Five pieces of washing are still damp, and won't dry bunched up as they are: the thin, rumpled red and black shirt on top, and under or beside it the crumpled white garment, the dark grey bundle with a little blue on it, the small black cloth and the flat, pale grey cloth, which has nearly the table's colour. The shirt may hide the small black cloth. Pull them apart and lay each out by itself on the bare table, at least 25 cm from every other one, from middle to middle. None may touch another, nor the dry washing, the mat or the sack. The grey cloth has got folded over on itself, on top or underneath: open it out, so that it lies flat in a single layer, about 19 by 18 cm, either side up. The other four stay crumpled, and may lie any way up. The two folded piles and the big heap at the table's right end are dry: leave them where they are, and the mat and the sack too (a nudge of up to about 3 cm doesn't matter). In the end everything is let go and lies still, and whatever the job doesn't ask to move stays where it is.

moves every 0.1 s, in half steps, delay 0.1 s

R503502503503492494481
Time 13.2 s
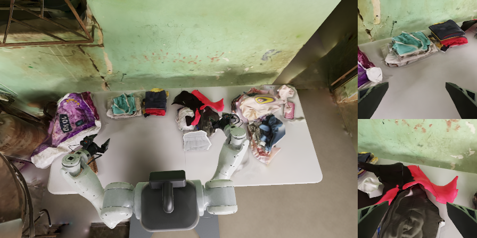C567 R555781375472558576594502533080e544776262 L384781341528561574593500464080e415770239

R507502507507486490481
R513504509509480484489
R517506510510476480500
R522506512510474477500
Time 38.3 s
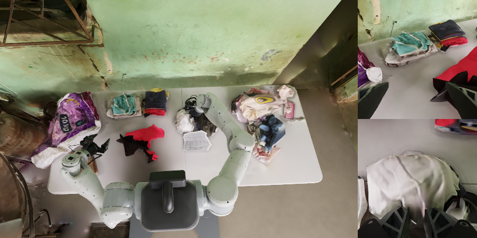C567 R515808384466594502493496600030e571730315 L384781341528561574593500464080e415770239

R500500500500500500540
R500500500500500500536
R500500500500500500521
R500500500500500500507
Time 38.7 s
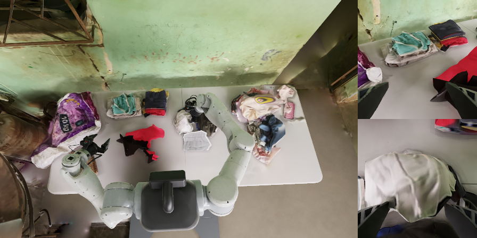C567 R515808384466594502493496600078e571730315 L384781341528561574593500464080e415770239

hold
hold
hold
R497482503
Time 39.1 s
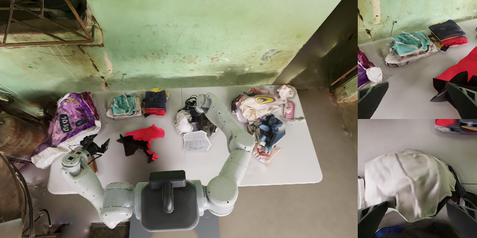C567 R515808384466594502493496600079e571730315 L384781341528561574593500464080e415770239

R496466504
R485456511504492498500
R474456514507484495500
R474470511506486497500
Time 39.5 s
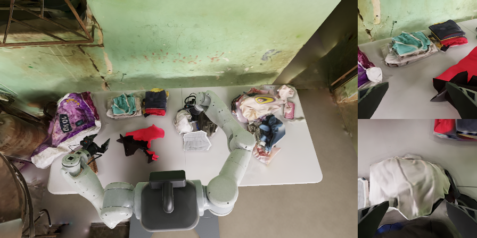C567 R513801385468595501488495599079e571727316 L384781341528561574593500464080e415770239

R480482507504492498500
R492494503
R489494503501496499500
R489494503501494499500
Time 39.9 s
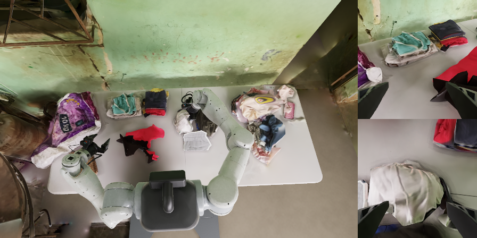C567 R510799386469595501483493598079e569726318 L384781341528561574593500464080e415770239

R494496503
hold
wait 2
R494516500
R489530498
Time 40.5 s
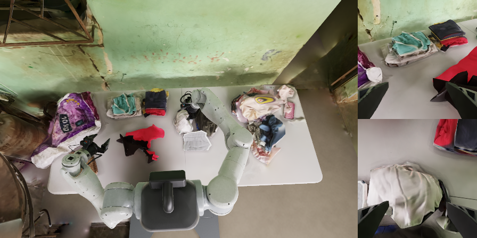C567 R509799387469595502482492598079e568726318 L384781341528561574593500464080e415770239

R487536494
R491522495
R494520497
R494522497
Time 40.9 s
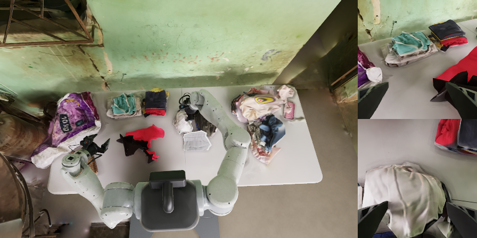C567 R507803387469595502482492598079e566728319 L384781341528561574593500464080e415770239

R494524495
R495524493
R497526492
R497526492
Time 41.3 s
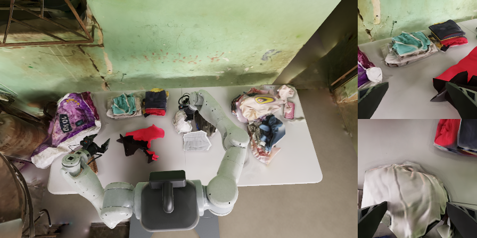C567 R506805387468595502482492598080e565728319 L384781341528561574593500464080e415770239

R497528492
R498528490
R498524490
R499520489499500499460
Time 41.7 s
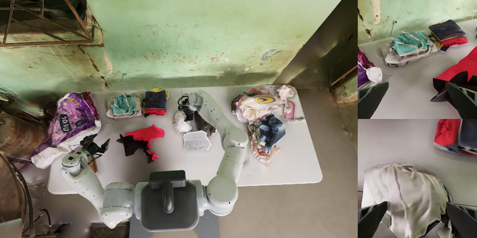C567 R506806387468595502482492598080e564729319 L384781341528561574593500464080e415770239

R501518490499500499460
R502516491497500497460
R507518490497500497460
R508518485497498497460
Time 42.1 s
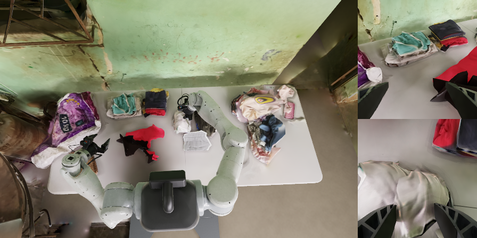C567 R505806388468595503482491598043e564729319 L384781341528561574593500464080e415770239

R508518485497498497460
R506518487496500496460
R506518487
R506518487
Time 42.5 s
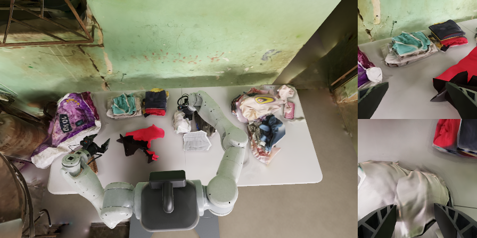C567 R505806388468595503482490598043e564729319 L384781341528561574593500464080e415770239

R506518487
R506518487
R508518485
R508518485
R506518487
R506518487
R509494484
R510470483
R511450491499500499461
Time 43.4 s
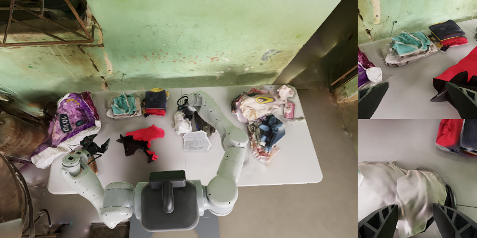C567 R506805385470595501482493598033e565728319 L384781341528561574593500464080e415770239

R506438500501500501468
R503458503503500503468
R502484504501500501468
hold
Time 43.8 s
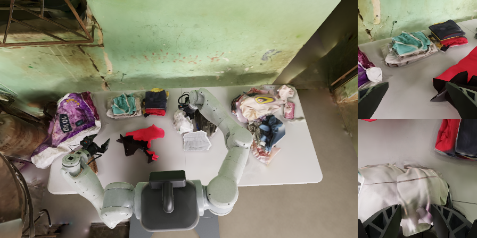C567 R507797385470595502481492598033e568725318 L384781341528561574593500464080e415770239

hold
hold
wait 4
R504470493
R509442487
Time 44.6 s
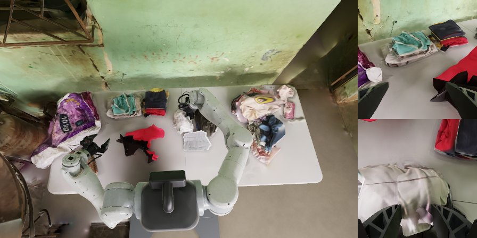C567 R507796384470595500481494598033e570724318 L384781341528561574593500464080e415770239

R530420473
R549416458503504500490
R561446453
R563476455501504499490
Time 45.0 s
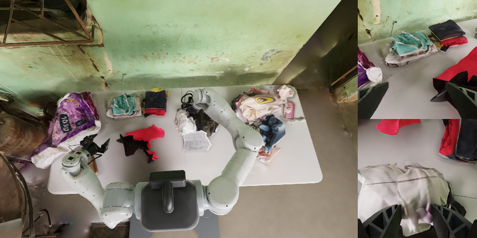C567 R513781376469595502482492598033e579719313 L384781341528561574593500464080e415770239

R563492449
R541496467e538480470
R542502468499504499490e535480467
R550500459500504497490
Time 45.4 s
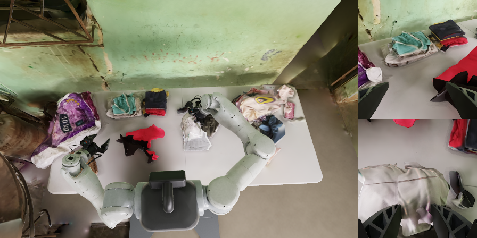C567 R522780368470595501483493598033e589716304 L384781341528561574593500464080e415770239

R560502452
R542506465
R541506467499504499490
R546504455
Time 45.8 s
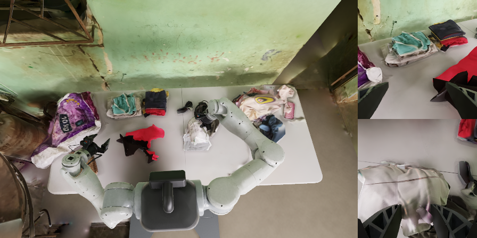C567 R531780360471596501484494599033e596714296 L384781341528561574593500464080e415770239

R558506448499506499490
R542506465
R542506465
R546504455
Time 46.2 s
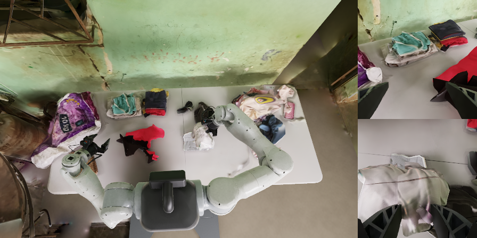C567 R539781352471596501486494599033e602712286 L384781341528561574593500464080e415770239

R558506448499504499490
R542504465
R541504464500504497490
R546504453499504499490
